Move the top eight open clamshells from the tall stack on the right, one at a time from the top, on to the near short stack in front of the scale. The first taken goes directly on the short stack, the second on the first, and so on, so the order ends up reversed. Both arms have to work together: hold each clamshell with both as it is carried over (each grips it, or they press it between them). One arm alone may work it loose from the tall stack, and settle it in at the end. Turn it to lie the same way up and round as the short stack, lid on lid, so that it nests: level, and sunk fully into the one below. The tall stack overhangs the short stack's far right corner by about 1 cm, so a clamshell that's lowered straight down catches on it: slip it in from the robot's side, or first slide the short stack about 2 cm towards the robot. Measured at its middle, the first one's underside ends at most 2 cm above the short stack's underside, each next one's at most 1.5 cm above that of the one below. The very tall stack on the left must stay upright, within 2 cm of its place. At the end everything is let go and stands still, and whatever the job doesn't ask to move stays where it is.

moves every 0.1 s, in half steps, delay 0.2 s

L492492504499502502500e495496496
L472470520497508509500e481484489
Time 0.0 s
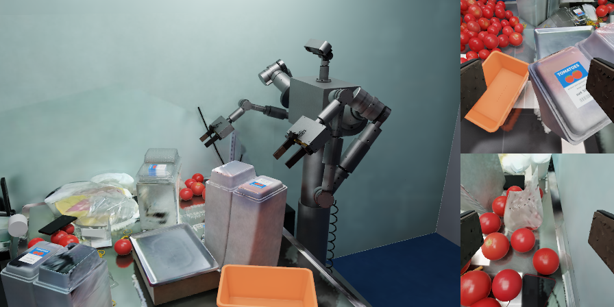C520 R467681786424560475466496594078e607660835 L545628580429565473464500593078e585666589

L445442542492516516500e462468476
L422416568488522521500e443448463
L413398594484528526500e430428453
L414390620480534527500e425410449
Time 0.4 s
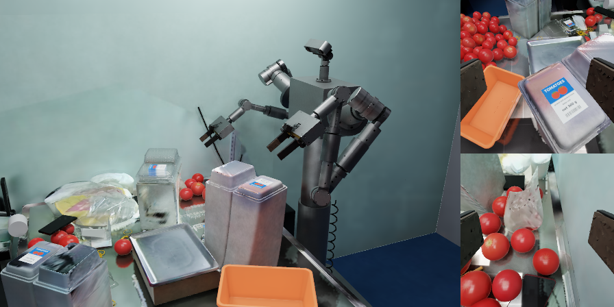C520 R467681786424560475466496594078e607660835 L535617588421556477474502596078e579659584

L423396642480538525500e421388448
L437414658481538519500e423372449
L451440659481534510500e430354452
L462468648483530505500e444342454
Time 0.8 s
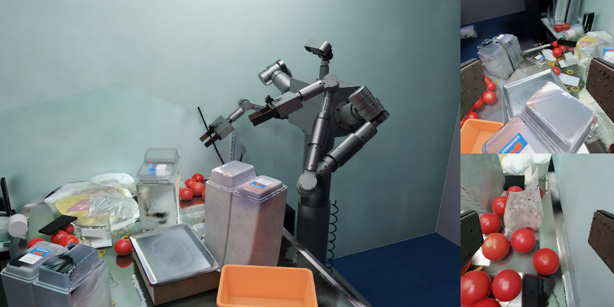C520 R467681786424560475466496594078e607660835 L518597617409540493499514599078e564638573

L468498624486522497500e462338457
L469522591489510490500e476334466
L470534555493498485500e493336472
L468538523500488483500e509344476
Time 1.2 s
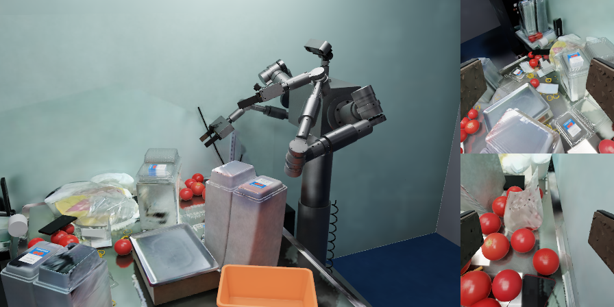C520 R467681786424560475466496594078e607660835 L509598645410544503514523596078e556602564

L470536495507480481500e525358479
L471530475511474483500e534376482
L473520463516470486500e540396484
L478510460517472489500e539416486
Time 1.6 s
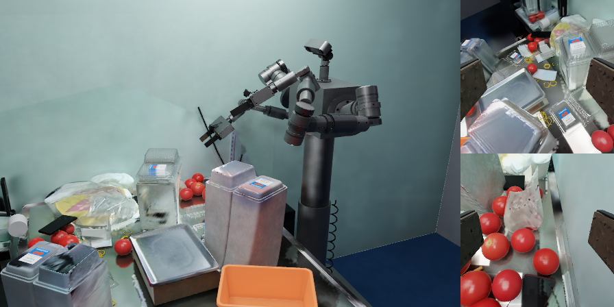C520 R467681786424560475466496594078e607660835 L504606644417555493504518598078e559577559

L485504465516476491500e536436489
L491500473515480495500e528454493
L495498485510488497500e516474497
Le504490499
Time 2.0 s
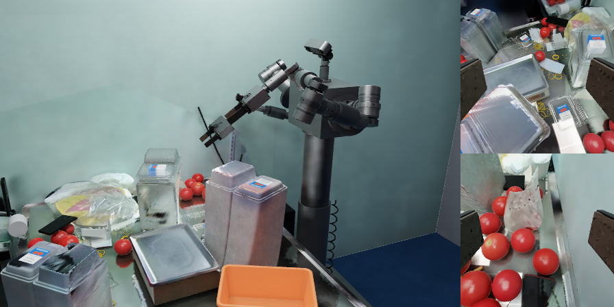C520 R467681786424560475466496594078e607660835 L500608636423562485486507599078e566563557

L501500504
L502500505
L502500505
L502500505
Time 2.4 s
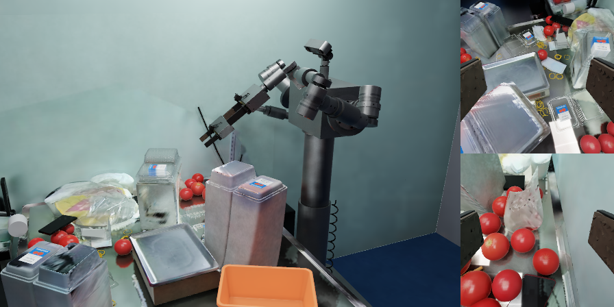C520 R467681786424560475466496594078e607660835 L499608635424563484484505599078e567560557

L501500504
L501500504
L501500504
L501500504
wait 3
R501502492500498500460 L497506514500500500460
R502504484499496497460 L492512523500500500460
R502510465498494495460 L480528550500500500460
R501514449498492495462 L472540573500500500461
R502518429496486492475 L464562593498502499475
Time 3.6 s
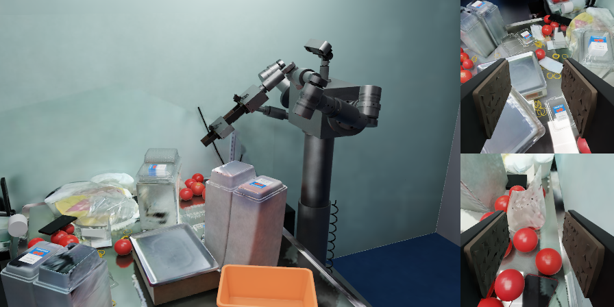C520 R467682782426561473463497593025e604662834 L497611640424563484483505598025e561561563

R504522412495482490500 L458576604
R504524400495482490500 L460594598
R504526395495482490500 L464604589
R504524393493480489500 L470618572
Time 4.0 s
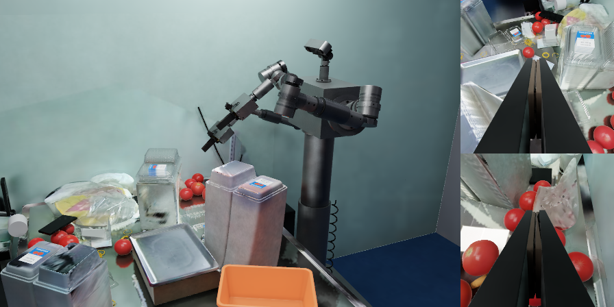C520 R468687765434566463453502588000e595668830 L488625660423562484483505599000e548566581

R504524395494480487500 L475626559
R504526395494480487500 L481636540
R504526395493480489500 L486640527
R501532398493480489500 L491642514
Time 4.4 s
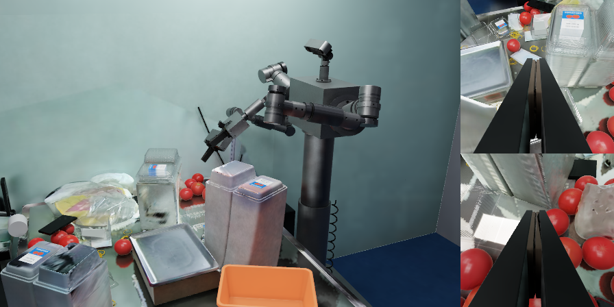C520 R469693744446569452442511581000e582675823 L482651672423562484484505599000e540578596

R498538399495482490500 L494642506
R493548406495482490500 L495644502
R490556409495482490500 L495644502
R484562422495484490500 L497642503
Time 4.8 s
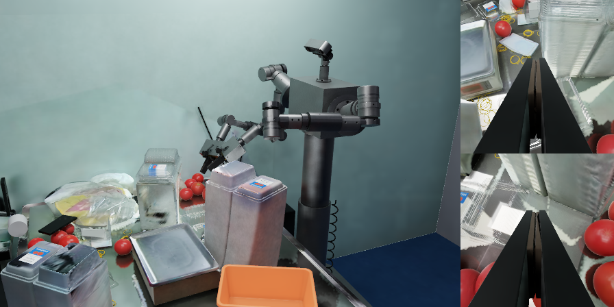C520 R469703723460571443432519571000e570679815 L479680674423562484484505599000e538594604

R481564429495486490500 L497642501
R481554446496488492500 L497626501
R484544456498490495500 L499608502
R489528471499494497500 L501572503
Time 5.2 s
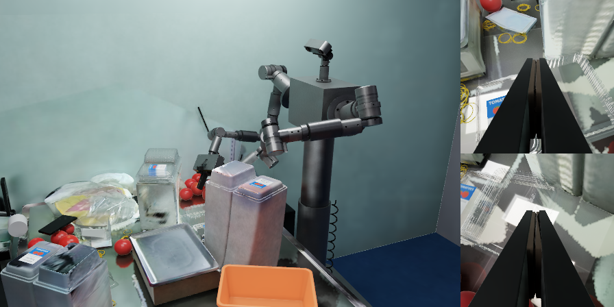C520 R465716708471572437427526563000e560681809 L478709673423562484484506599000e539610609

R493516483 L501544503
R496508492 L502520501
L502506501
hold
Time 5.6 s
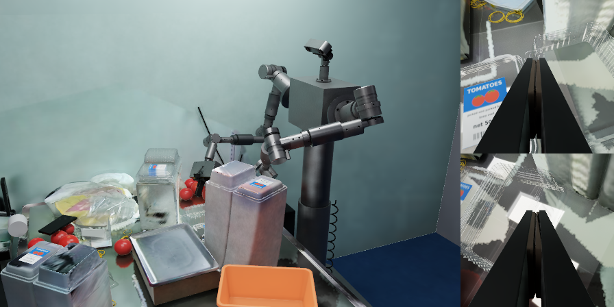C520 R464720704474572436425527561000e556681807 L477719674424562484484506599000e540617613

hold
R499510496 L497514501
R499522491 L496526501
R499534485499498497500 L494540498
R499540478 L492550497498498499500
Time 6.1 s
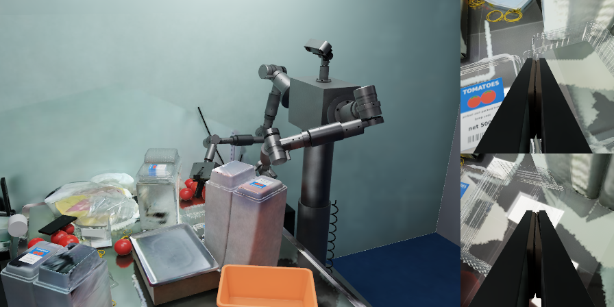C520 R463723703474572436425527561000e555681806 L476723674423562484484506599000e541620614

R501526479 L494536504
R504512482 L495516513
R504502489 L495506513
R505500493 L496502511
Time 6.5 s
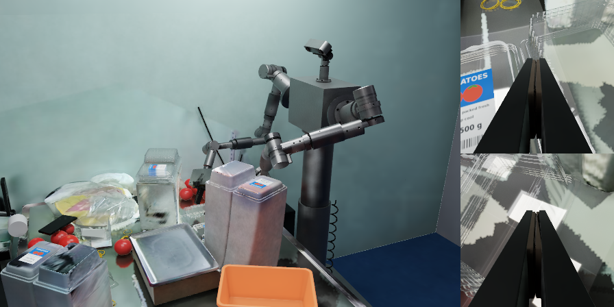C520 R463728700475572435425528560000e555681804 L475729674424562483483507598000e542623617

R511500498 L505500508500502500500
R521500501500502500500 L516500508500504500500
R525500502 L519500505500506500500
R526502503500504500500 L519500505
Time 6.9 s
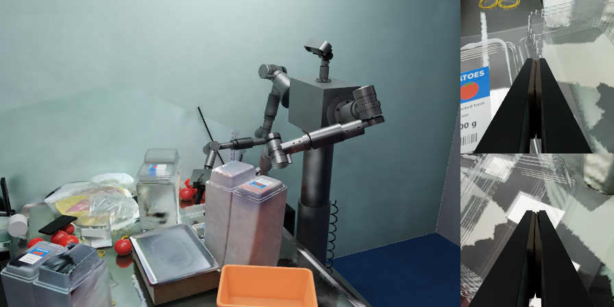C520 R464728700473572436425526561000e557681804 L476729674424562482483507598000e543624618

R516502504 L513500500
R504502506 L507500498
R499498508 L505500493
R497496509 L506496489
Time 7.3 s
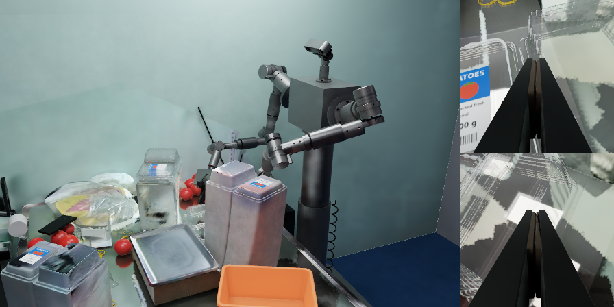C520 R468728700472572436426527562000e561681805 L479729675423562484485507599000e542624616

R496472511 L505472493
R496448511 L499450496500502500500
R488422528500508500500 L483418513502510501500
R485402541500516500500 L472398526500516500500
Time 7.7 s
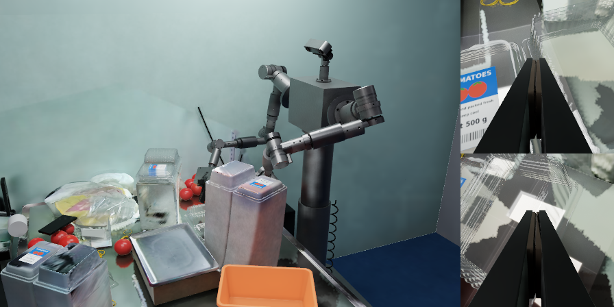C520 R468722702473572436426528562000e561681805 L480724674423563486487506599000e541619613

R481392553500522500500 L459384538499520502500
R479390558500524500500 L451382546501522503500
R479388558499524502500 L450380550502524501500
R481386559499524502500 L450378550500524500500
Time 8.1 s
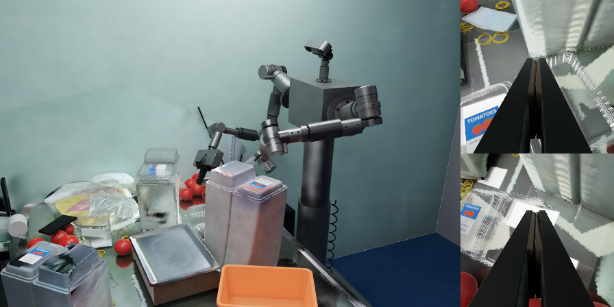C520 R464700713464572441436528572000e560681805 L473702682422562497501507600000e538605608

R480386556500524500500 L451378548499524502500
R478386554500526500500 L450380550501524503500
R461394550499524502500 L434390547502522501500
R443402545499520502500 L420398546502520501500
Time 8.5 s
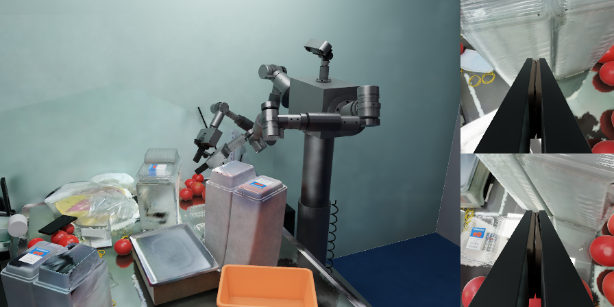C520 R460677725454572448451528582000e552680801 L463678693423563511520507598000e537589606

R412428537500516500500 L398424536502514501500
R391450525499510502500 L382448528500510500500
R395474515 L392476516
R406492509 L407494511
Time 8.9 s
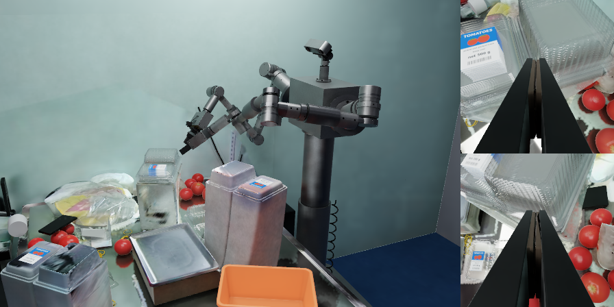C520 R443661732448572454461528588000e536677795 L441661700425563520531507595000e537580609

R435500504 L438502507
R459498502 L464502506
R482498502 L486502503
R496498501 L497502503
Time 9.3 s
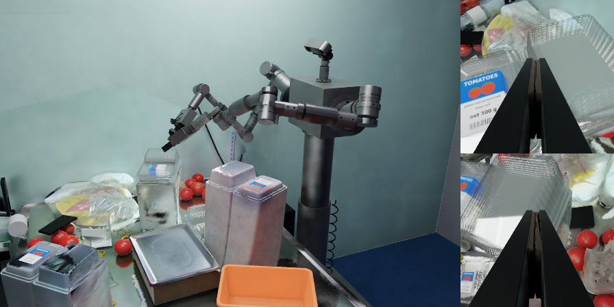C520 R429660734447572454461528588000e525674794 L427660701425563520531507595000e537581617

hold
hold
hold
hold
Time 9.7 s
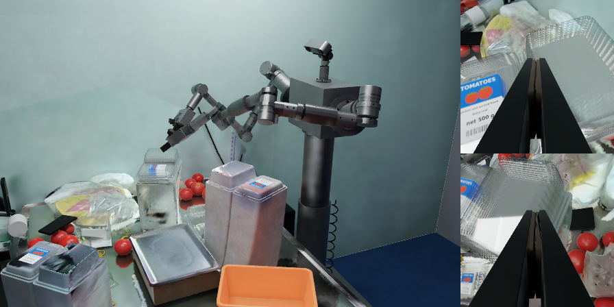C520 R428661734447571454461528588000e524673794 L426660701425563520531506595000e536583619

R492512497 L496512499
R486522493 L491522497500498500500
R479534488501496498500 L484534496500496500500
R472540484501494498500 L482542498500496500500
R481526482 L490532505
R493512485 L496516511
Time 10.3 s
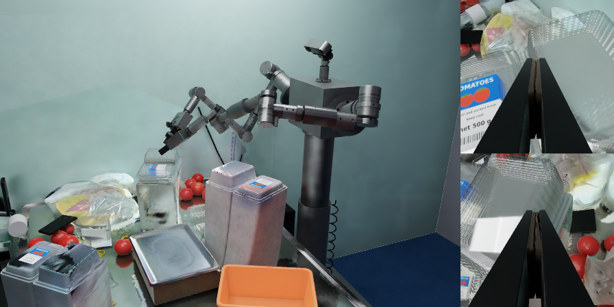C520 R424667732449572453460528587000e524673794 L423666701424562519529507595000e536586621

R498504489 L498504512
R499502491 L500500513
R500486494 L500488506
R501474498 L501474503
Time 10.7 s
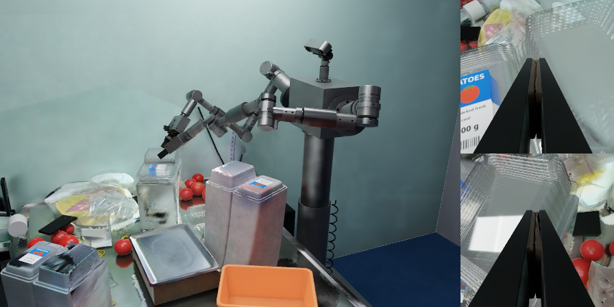C520 R422668730449572453459528587000e523673793 L422669702424563518528507596000e536588623

R498446499 L499446502
R498424499 L499424502
R499434497 L499434502
R499454497 L499454502
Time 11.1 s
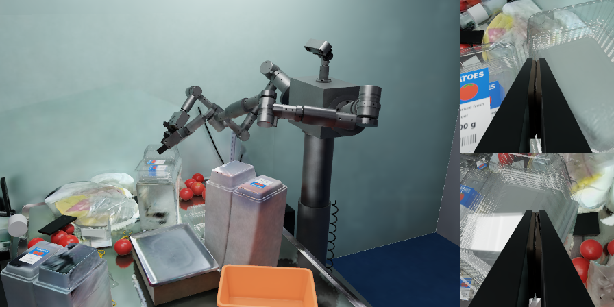C520 R422658730449572453460528587000e519670792 L422659702424563518528507596000e537584623

R501478498 L499478502
R500492500 L499492502
hold
hold
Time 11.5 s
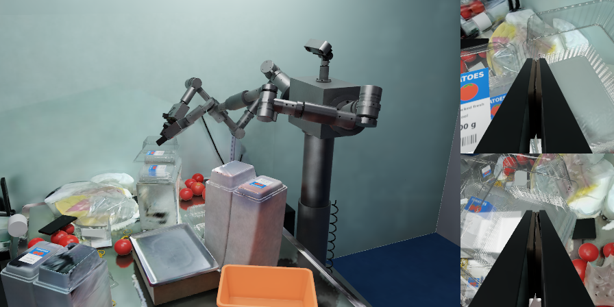C520 R422653729449572453460528587000e514667790 L422653702424563518528507596000e537580621

R511500493500496500500 L514500497500496500500
R522500487 L527500491
R548500473500490500500 L556498475500492500500
R570500459500486500500 L579498463500486500500
R591502448500482500500 L603498450499484502500
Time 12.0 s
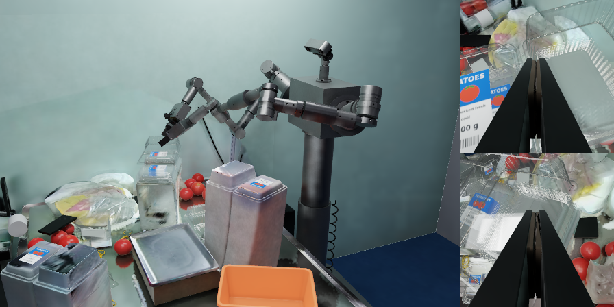C520 R427653727451572452457528586000e516669790 L429654699424563514524506597000e537577617

R605502440500480500500 L618496443499482502500
R610500436500478500500 L624496440500480500500
R611500434500478500500 L623496442500480500500
R603518437500480500500 L615514446500482500500
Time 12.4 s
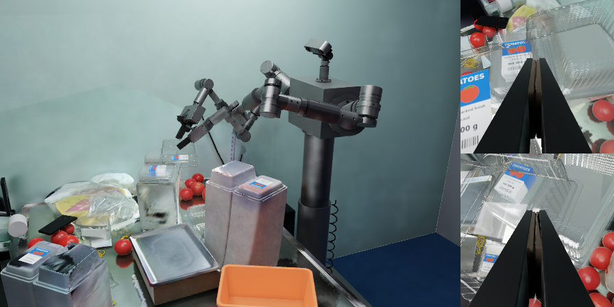C520 R451653713459572445443527578000e525672787 L456654686422563502507506600000e539572605

R596534441498480499500 L609532450500482500500
R574570454498482499500 L583568464498486499500
R553596466500486500500 L558596476497488501500
R528622480501490498500 L534626489500492500500
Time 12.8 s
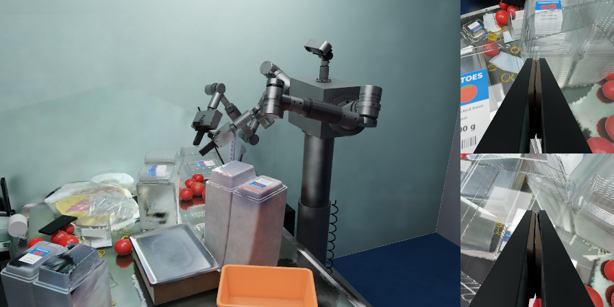C520 R466660704465572440434527571000e536676788 L475661677423563492496507600000e539575602

R509640493499492497500 L513640498500496500500
R501646498499494497500 L506646502500496500500
R501644498501494498500 L505648504501496498500
R501628498 L504630506499496497500
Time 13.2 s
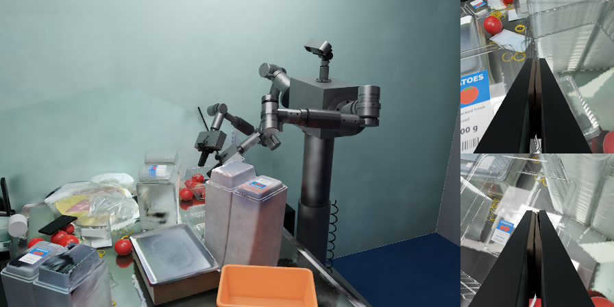C520 R469688701469572438430526566000e551680797 L479689675423562488490506599000e537591608

R501610498499496497500 L505612504
R501572498 L503576503500498500500
R503544499 L503548503
R503518499 L501520503
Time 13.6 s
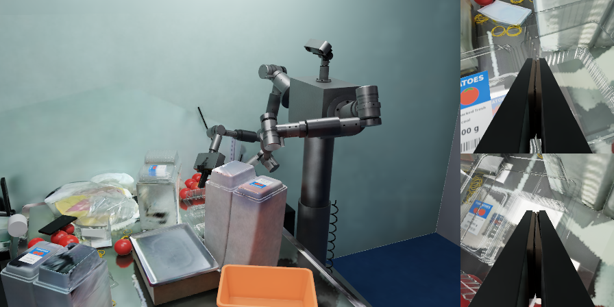C520 R468711701472572437428527564000e558681803 L479711676424563486487507599000e537605615

R503504499 L501504503
hold
hold
R501510498 L497510501
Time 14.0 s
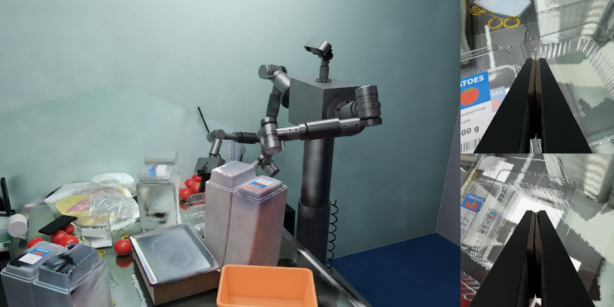C520 R468713701472572437428527564000e559681804 L480714676424563486487507599000e538609616

R499520497 L496520501
R501536498 L496534501
R501546496 L494546498
R501546496 L498548499
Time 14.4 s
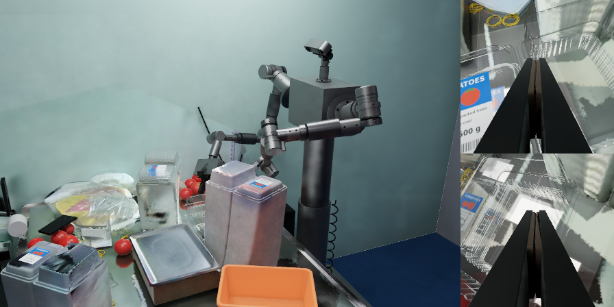C520 R467717701471572437428527564000e559681804 L479718675423563486487507599000e539612617

R503542499 L499542502
R503530499 L501530503
R503520499 L501520503
R499508502 L503510499
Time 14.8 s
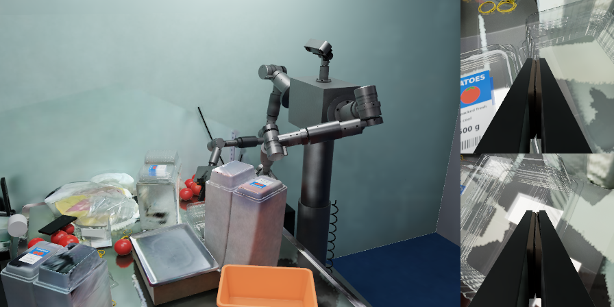C520 R468726701472572437428527564000e560681805 L478726675423563486487507599000e540617619

R498502506 L502502494
R499498508 L503498491
R496498511 L504496489
R493476512 L502474490
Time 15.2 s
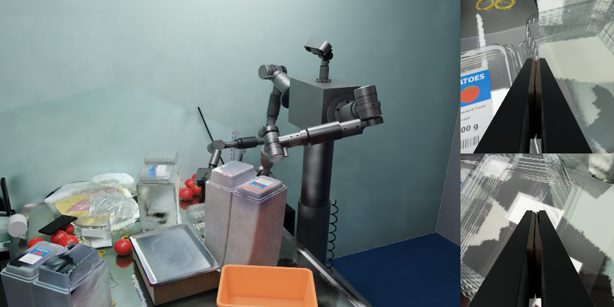C520 R468726701472572436428528563000e560681806 L479727675423563487488506599000e540616618

R496454511 L500452494
R489424526501508503500 L482422508499508502500
R482404538501514503500 L470402523499514502500
R476396549500518500500 L456388535502518501500
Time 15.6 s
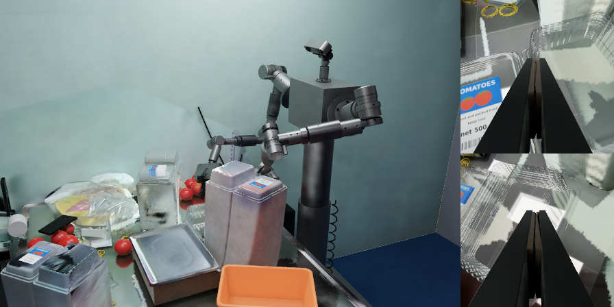C520 R467716703471572437429528565000e560681806 L479718675423563489491507599000e539610615

R473392556500520500500 L450384544502520501500
R471390556501522503500 L445382546499520502500
R471390556501522503500 L446384549499522502500
R472388554500522500500 L444382548501522503500
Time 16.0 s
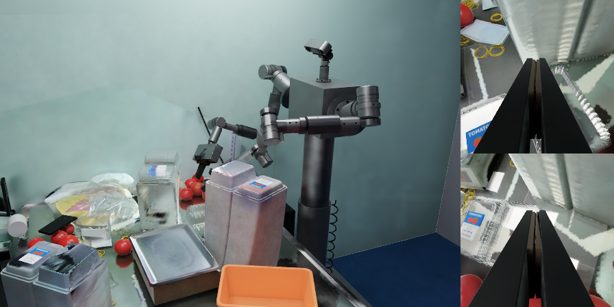C520 R462694715462572442439528574000e557681804 L469695684422563500505507600000e537595610

R470388553500522500500 L445384546502520501500
R451398548501520503500 L429392543502518501500
R433408544501518503500 L414402539502518501500
R407432533499514502500 L394430530500512500500
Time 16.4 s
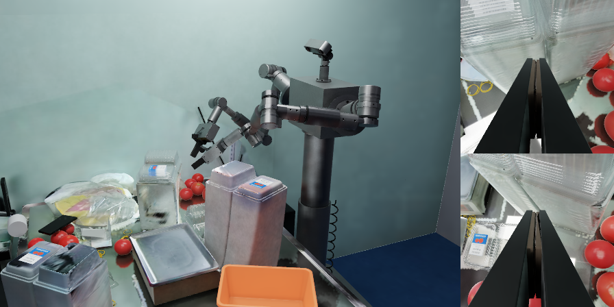C520 R455671726453572449452528583000e545679800 L457672695423563513522506597000e537581609

R390452522499510502500 L380452521499508502500
R395478513 L395480513
R406492507 L408496507
R435500502 L437502503
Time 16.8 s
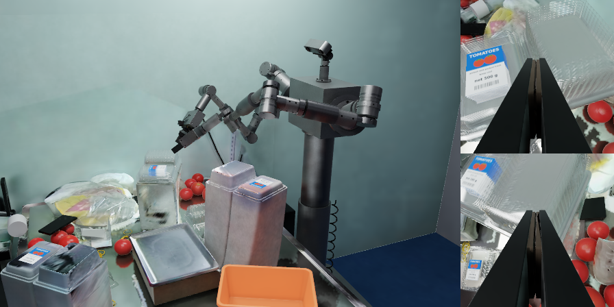C520 R434661731448571453458528587000e528675796 L434660699424562518529507596000e537576615

R459498502 L463502502
R482500502 L483502500
R496500501 L496502501
hold
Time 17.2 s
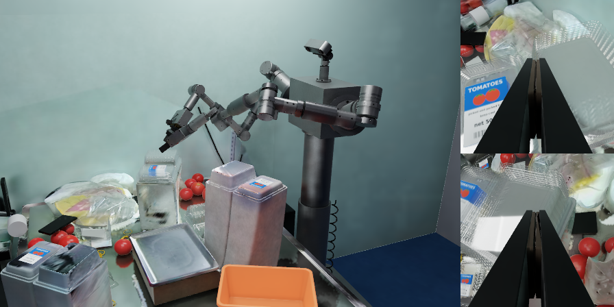C520 R425661731449572453459528587000e521672795 L424660700424562518529507596000e537579621

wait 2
R496512501 L498514499
R494524500 L496526501
R492536497 L493538502
R489542496 L490544505
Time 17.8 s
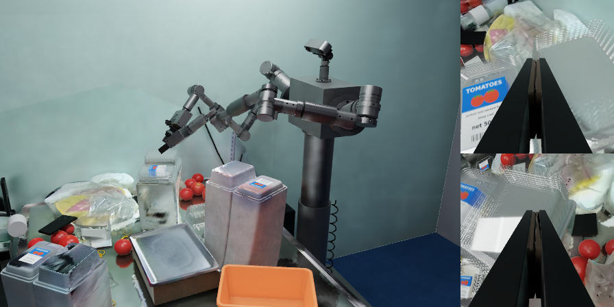C520 R424663732448571453459527587000e522672795 L424663700424562518529507596000e537581622

R494532494 L495532509
R497516490 L500518513
R500504489 L500506513
R499502491 L500502511
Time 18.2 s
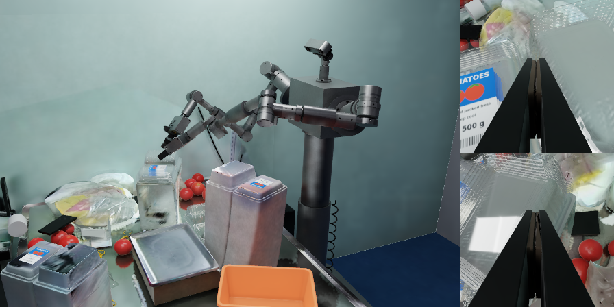C520 R422669730448571453459528587000e524673796 L423670701424562518528507596000e536586625

R499488496 L500488506
R501474498 L501474503
R500446500 L499446502
R498424499 L499424502
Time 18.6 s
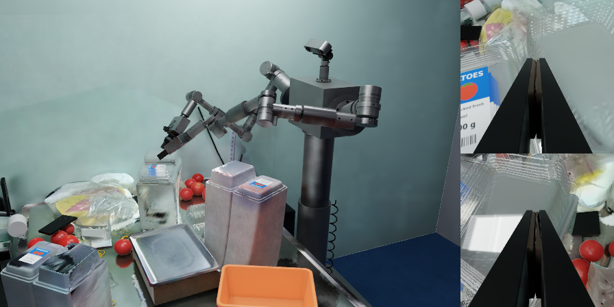C520 R422667730449572453459527587000e522672795 L422668701424562517528507596000e537585625

R499436497 L499432502
R499454497 L499454502
R501478498 L499478502
R498492499 L499492502
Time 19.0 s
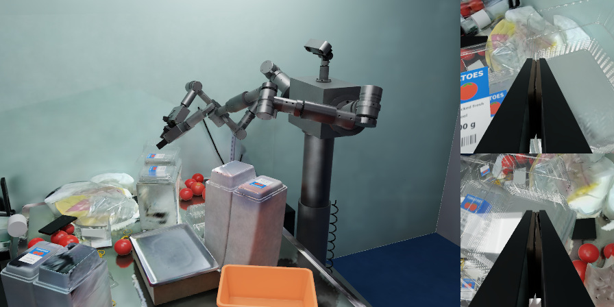C520 R422655730449572453459527587000e515669793 L422655701424562517528507596000e537579624

hold
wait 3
R513500494500498500500 L513500494500498500500
R524500487500496500500 L525500490500496500500
R548502473501490498500 L553500477500492500500
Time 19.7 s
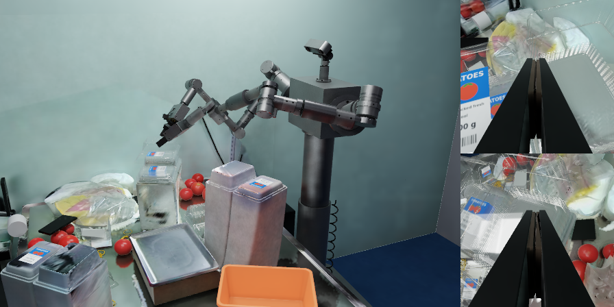C520 R423654729448572453459527587000e515668792 L423655701424563517527507596000e537576622

R567500460500486500500 L577498464500486500500
R589500449500482500500 L600496451500484500500
R606502442500480500500 L615496446500482500500
R610500437498480499500 L621496442499482502500
